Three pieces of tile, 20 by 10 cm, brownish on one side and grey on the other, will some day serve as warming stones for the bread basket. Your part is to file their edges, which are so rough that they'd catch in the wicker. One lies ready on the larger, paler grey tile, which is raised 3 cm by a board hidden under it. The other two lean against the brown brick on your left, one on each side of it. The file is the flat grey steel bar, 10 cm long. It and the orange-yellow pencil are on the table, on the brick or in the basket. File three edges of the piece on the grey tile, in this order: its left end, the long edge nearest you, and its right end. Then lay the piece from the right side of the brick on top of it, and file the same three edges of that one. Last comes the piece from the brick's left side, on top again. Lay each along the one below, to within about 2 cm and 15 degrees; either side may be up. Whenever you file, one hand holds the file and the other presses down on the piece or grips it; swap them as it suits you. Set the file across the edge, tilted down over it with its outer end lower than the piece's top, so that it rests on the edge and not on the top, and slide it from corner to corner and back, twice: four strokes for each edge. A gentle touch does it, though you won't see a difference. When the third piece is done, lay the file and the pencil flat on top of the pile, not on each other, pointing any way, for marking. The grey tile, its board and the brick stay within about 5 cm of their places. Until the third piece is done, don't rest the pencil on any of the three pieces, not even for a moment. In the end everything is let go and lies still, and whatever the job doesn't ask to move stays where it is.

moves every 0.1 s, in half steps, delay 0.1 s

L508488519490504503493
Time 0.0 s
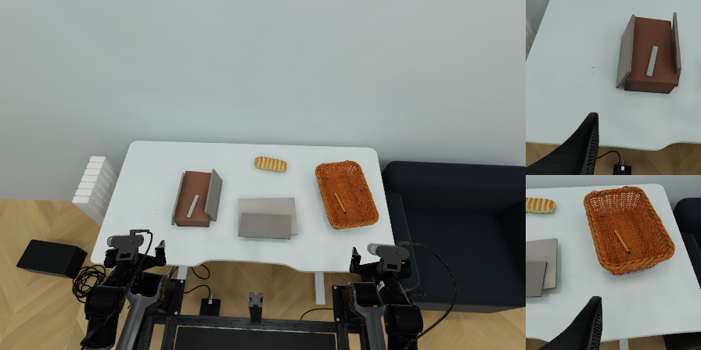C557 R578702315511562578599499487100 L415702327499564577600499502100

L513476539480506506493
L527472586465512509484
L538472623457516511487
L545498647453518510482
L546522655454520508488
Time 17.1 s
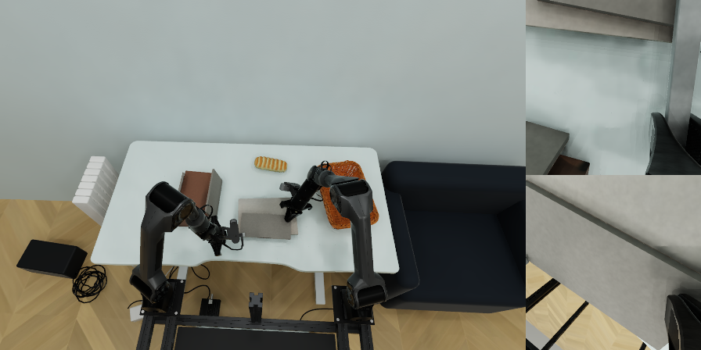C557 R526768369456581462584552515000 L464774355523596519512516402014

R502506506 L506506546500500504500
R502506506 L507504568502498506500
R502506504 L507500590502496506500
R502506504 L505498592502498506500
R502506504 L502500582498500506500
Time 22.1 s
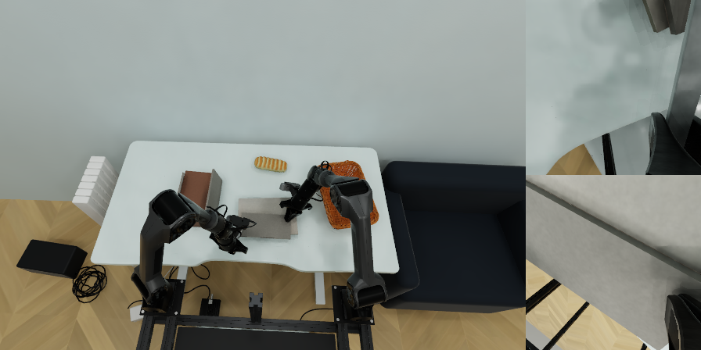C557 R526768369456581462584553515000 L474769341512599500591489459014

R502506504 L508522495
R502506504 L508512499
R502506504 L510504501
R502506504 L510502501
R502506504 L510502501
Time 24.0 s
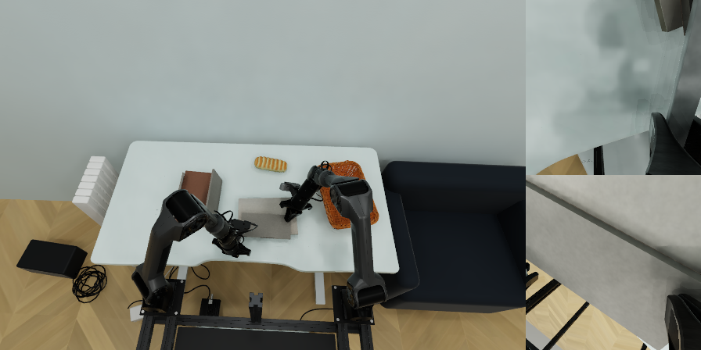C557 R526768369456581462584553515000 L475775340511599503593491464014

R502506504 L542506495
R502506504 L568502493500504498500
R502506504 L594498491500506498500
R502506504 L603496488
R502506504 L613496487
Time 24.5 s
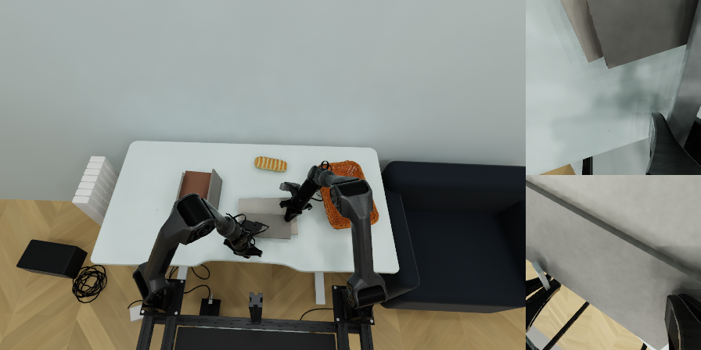C557 R526768369456581462584553515000 L488776340513599504592489463014

R502506504 L615496485
R502506504 L613496485496500502500
R502506504 L609496488494500504500
R502506504 L593496489494500504500
R502506504 L581494488492500505500
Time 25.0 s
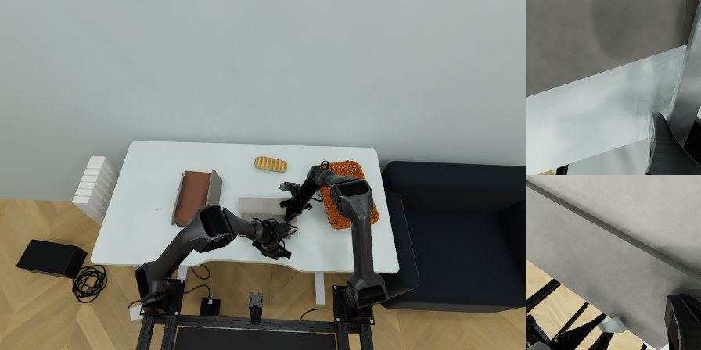C557 R526768369456581462584553515000 L514776338513599502592489462014

R502506504 L554496492492500505500
R502506504 L536496495494500502500
R502506504 L506494502
R502506504 L484494505498498502500
R502506504 L454496508
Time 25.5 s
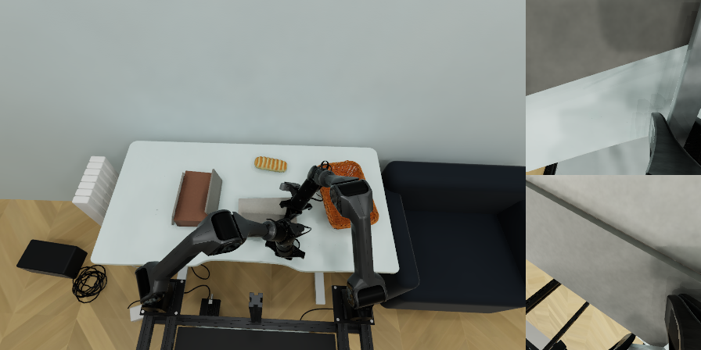C557 R526768369456581462584553515000 L523776337511599499592490463014

R502506504 L429498510
R502506504 L403498514
R502506504 L391496518
R502506504 L379496519
R502506504 L373496520500498498500
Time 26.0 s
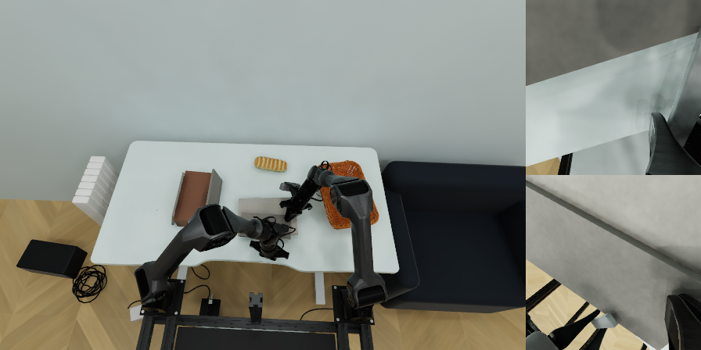C557 R526768369456581462584553515000 L506777337508600497593491463014

R502506504 L375496520
R502506504 L379496519500500500500
R502506504 L393496516498502500500
R502506504 L407496513
R502506504 L433496509498502500500
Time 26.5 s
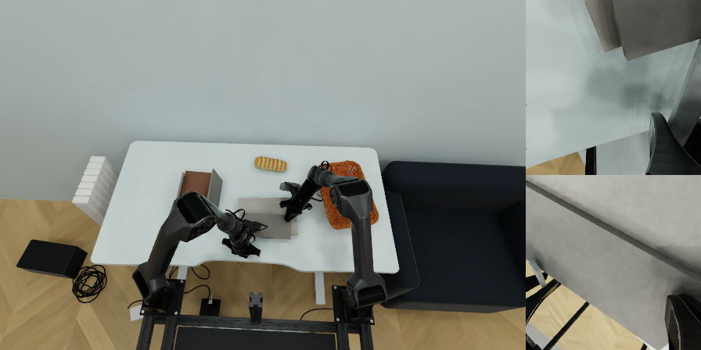C557 R526768369456581462584553515000 L481777339508600495593491464014

R502506504 L452496506
R502506504 L484498503498502500500
R502506504 L506498498
R502506504 L538496497
R502506504 L564496495
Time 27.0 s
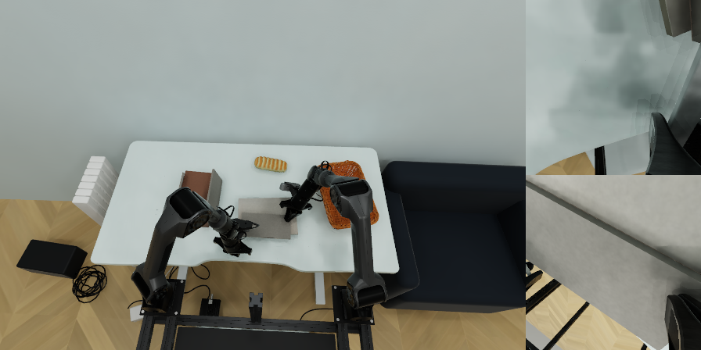C557 R526768369456581462584553515000 L476777340508599494592490463014

R502506504 L590496491
R502506504 L599496486
R502506504 L611496485496502502500
R502506504 L617496485
R502506504 L615496485494502502500
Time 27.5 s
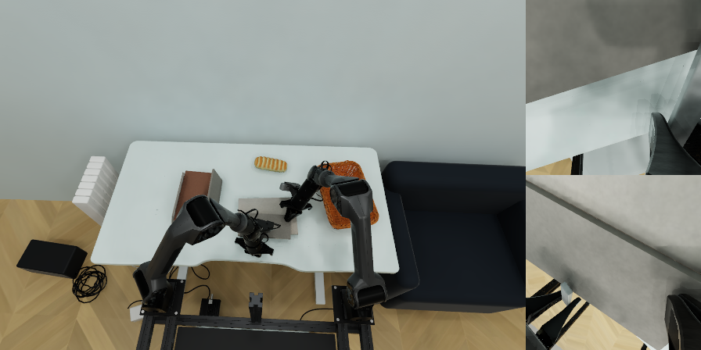C557 R526768369456581462584553515000 L498777339509599494592489463014

R502506504 L611494485494502504500
R502506504 L593494487494502504500
R502506504 L581496488494502504500
R502506504 L554496494494502504500
R502506504 L534496497496500504500
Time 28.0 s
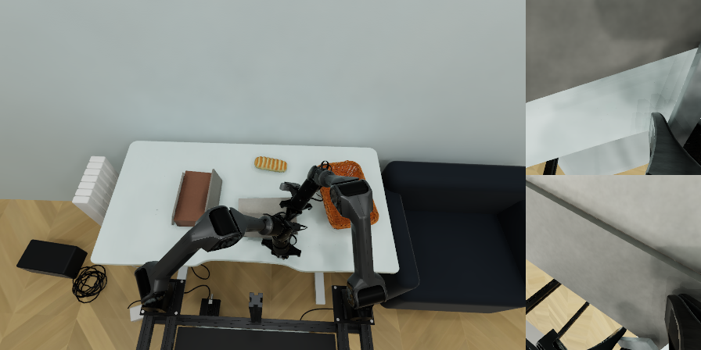C557 R526768369456581462584553515000 L521776336509599490592488463014

R502506504 L502494504
R502506504 L483494509
R502506504 L453496512
R502506504 L427498514
R502506504 L403498516
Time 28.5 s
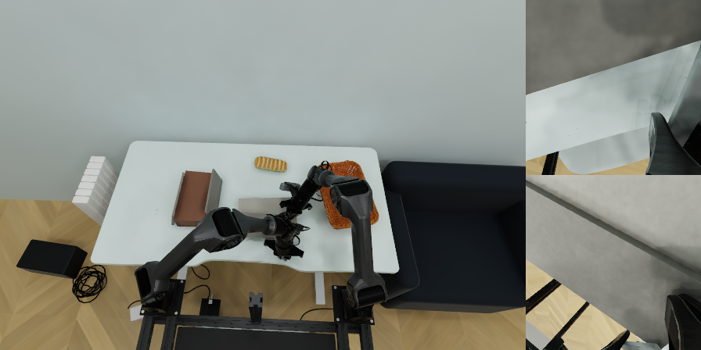C557 R526768369456581462584553515000 L519777335506599488592490463014

R502506504 L391498520
R502506504 L379498519500498500500
R502506504 L373496520
R502506504 L375496518500498500500
R502506504 L377496518498500498500
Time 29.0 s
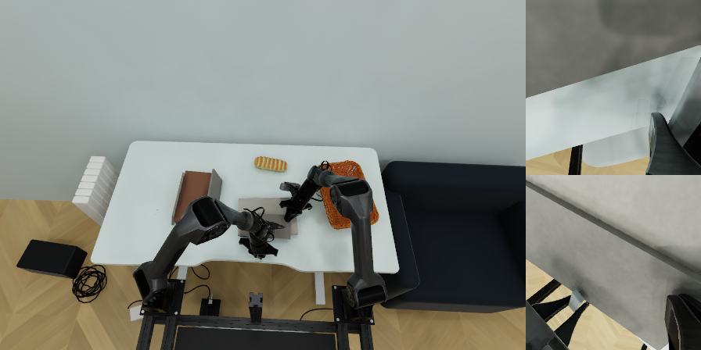C557 R526768369456581462584553515000 L495777337504599487593491463014

R502506504 L393496516498500498500
R502506504 L405496513498502500500
R502506504 L431496509
R502506504 L450494506498502500500
R502506504 L474470502
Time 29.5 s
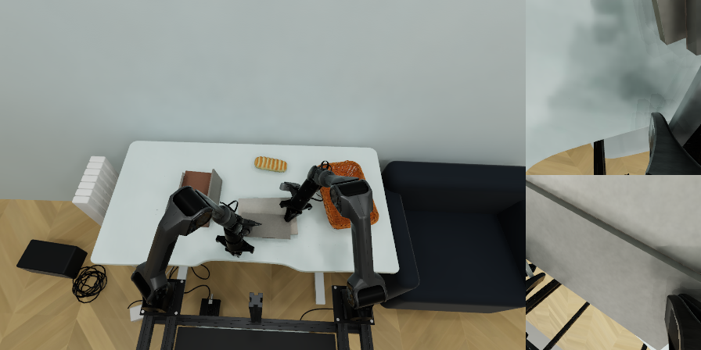C557 R526768369456581462584553515000 L476777340503599484593491464014

R502506504 L488446501
R502506504 L511438507496496500500
R502506504 L523442510488492505500
R502506504 L566462523473476514500
R502506504 L605476538462462521500
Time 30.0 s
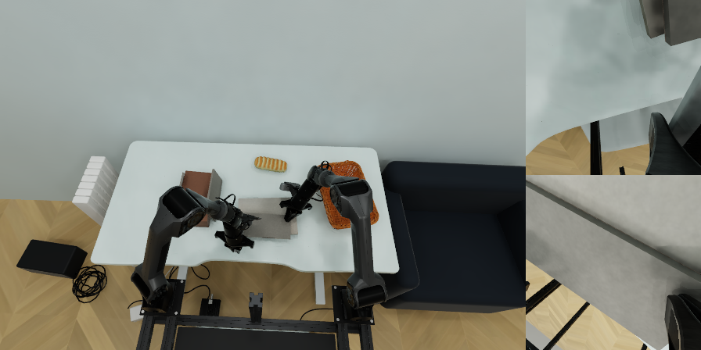C557 R526768369456581462584553515000 L478769342504598480594490468014

R502506504 L601486530460462525500
R502506504 L577488514462468525500
R502506504 L538490497473480518500
R502506504 L511492491485490509500
R502506504 L497494490492496505500
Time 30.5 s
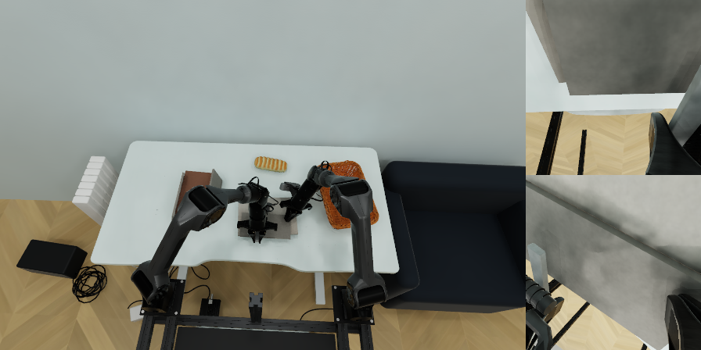C557 R526768369456581462584553515000 L496767348498592461599498490014

R502506504 L498496494
R502506504 L498496496
R502506504 L498496496
R502506504 L498496496
R502506504
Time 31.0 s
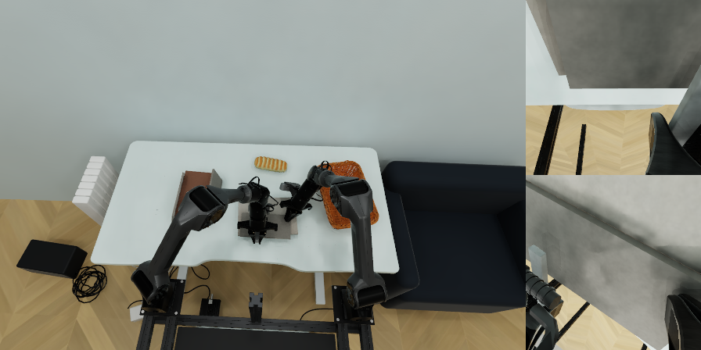C557 R526768369456581462584553515000 L496767348497591459600499491014

R502506504
R502506504
R502506504
R502506504
R502506504
R502506504 L502514500
R502506504 L504528500
R502506504 L504534502
R502506504 L504534504
R502506504 L504522506504502498519
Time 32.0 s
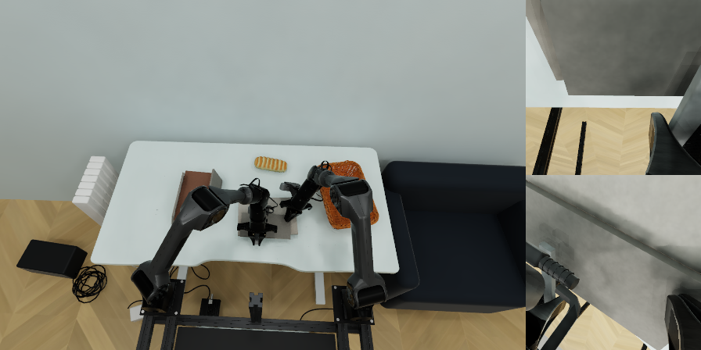C557 R526768369456581462584553515000 L495770347496590457600501491014

R502506504 L504512506504502498519
R502506504 L504506506504502498511
R502506504 L504506506
R502506504 L504506506
R502506504 L504506506
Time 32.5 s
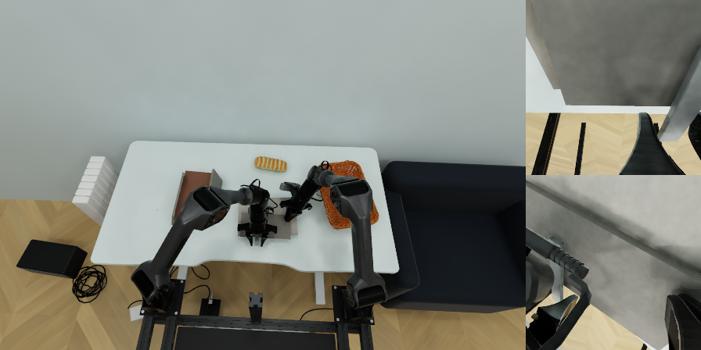C557 R526768369456581462584553515000 L495771347496591458600501492031

R502506504 L498476504
R502506504 L492444505
R502488502 L465430537514500497500
R502470502504498498500 L433430567524498496500
R489458489501500488514 L395438596534496497500
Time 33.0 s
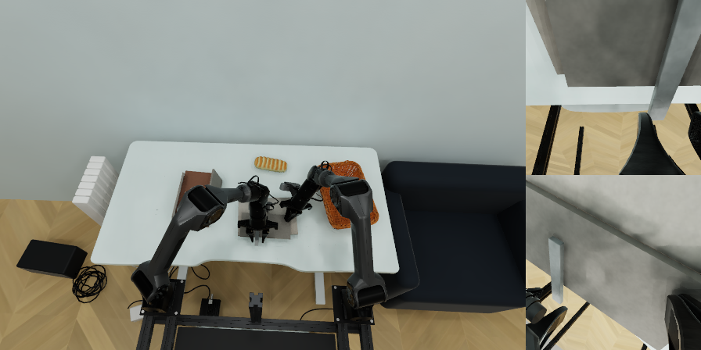C557 R526768369456581463584553515000 L495764350499592462600498491031

R476446474496504476507 L372444614542496499500
R445452442495510456508 L362444609546500500500
R421466416495516440505 L357442601548502500500
R407474407509524437513 L378450578542504503500
R403472407519530440510 L398458558534504503500
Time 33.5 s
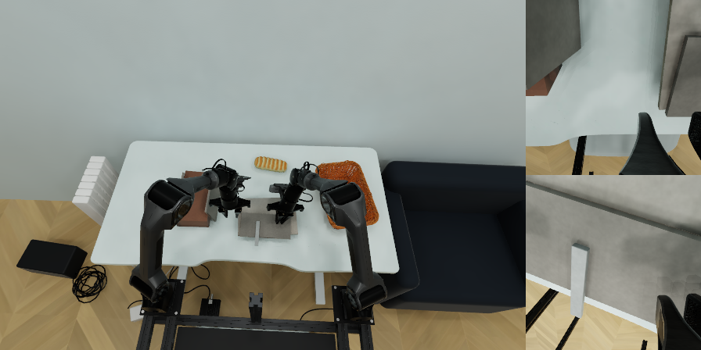C557 R516764363475591468595529509015 L470752371501599489600498494031

R405470415529534456513 L438476531520504502500
R410468423534534467509 L467488515510504501500
R442488446527526480505 L486494503
R470508470517518489500 L492496501
R499508488508508493500 L492496501
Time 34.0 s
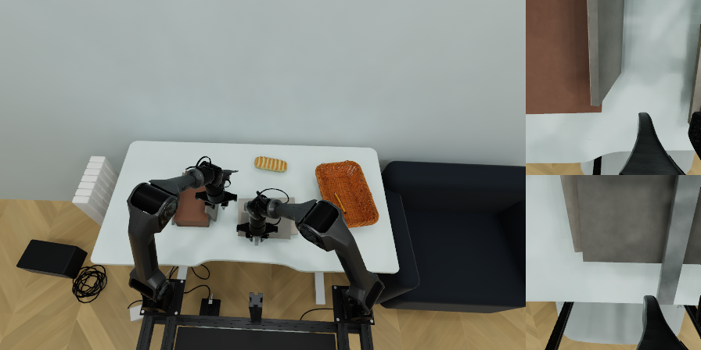C557 R495763347495599489600504493031 L461748376500600499600500492031

R511502491502504494500 L492496501
R517496489497500492500 L494496500
R517492491497500492500 L496498500
R517492491497500492500
R517492491497498492500
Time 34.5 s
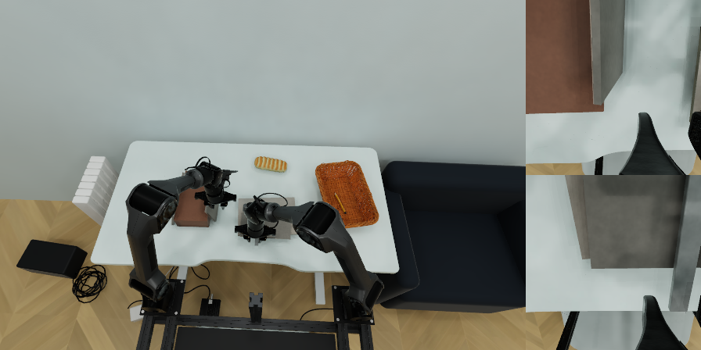C557 R494764348495600492599505490031 L460748376500600500600500491031

R513492491498498494500
R510492493
R506492496
R502492498
R500494500
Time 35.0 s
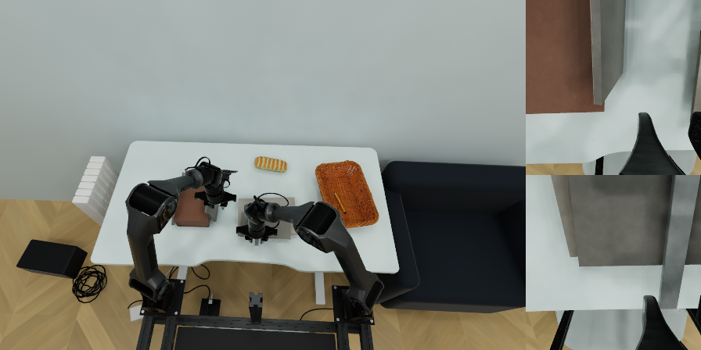C557 R496764347497600491600502490031 L460748376500600500600500491031

hold
hold
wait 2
R500522494
R499544490500498498500
R497554492500500498496
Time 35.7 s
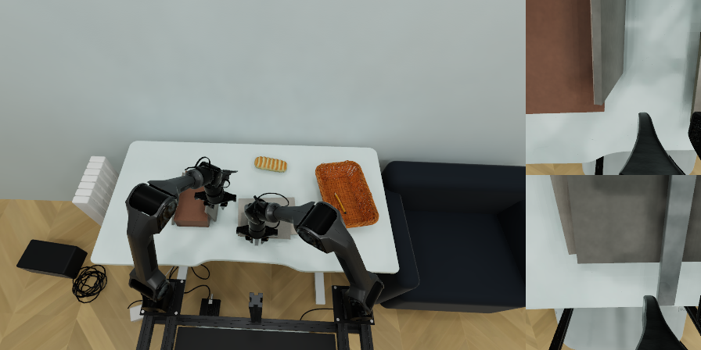C557 R497764346498600491600501491031 L460748376500600500600500491031

R496556496
R498540500
R498524502
R498514502500500502494
R498512502500500502494
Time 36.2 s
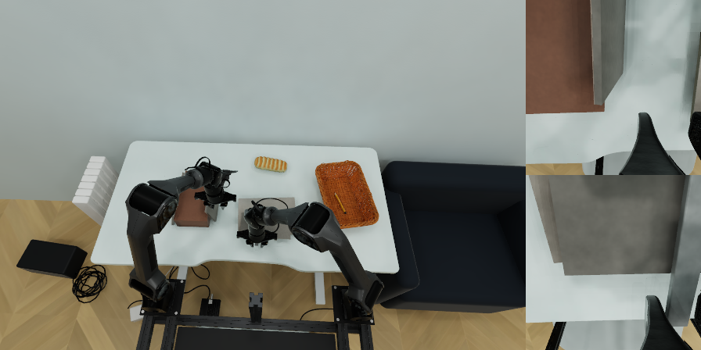C557 R497770345499600490600500491026 L460748376500600500600500491031

R498512502500500502489
R498512502500500502489
R498510500500500500491
R500508498500500500493
R500506500500500500495
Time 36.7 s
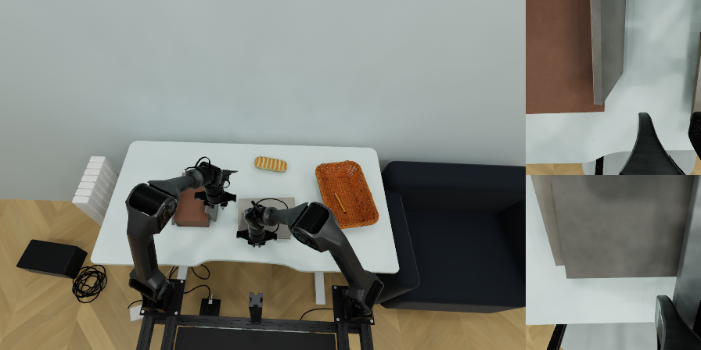C557 R496771345498600491600501491014 L460748376500600500600500491031

R500506500500500500495
R502476504500500500504
R505448508500498502500
R535446517502472502500
R562448529504448504500
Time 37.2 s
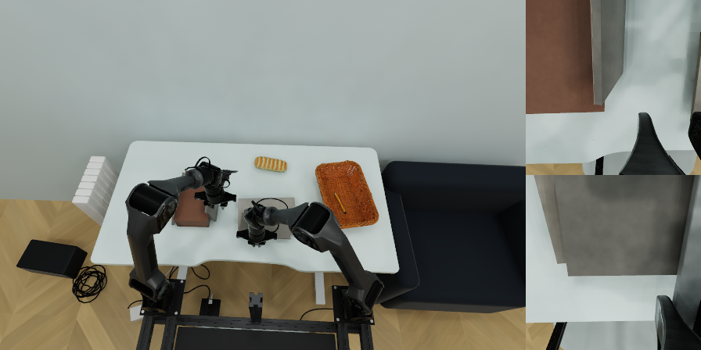C557 R497769346498600491600501493013 L460748376500600500600500491031

R595466535504422502500 L526514504500500500494
R611480536504406504500 L553526506500500500494
R615486529504396504500 L594548503500500500489
R612488525507392508500 L626566498500500500489
R608486518507392508500 L626576490500500498489
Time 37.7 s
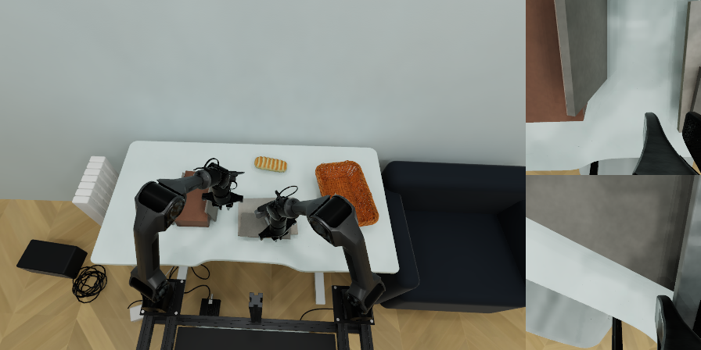C557 R519767350502599489587503548013 L469752377500600500600500491020

R605486512507392508500 L611578483500500498491
R600486502507392508500 L569570489500498500493
R598488494507394508500 L538564495500498500495
R574494492505414508500 L514550501500496500495
R552498494504434506500 L508540505
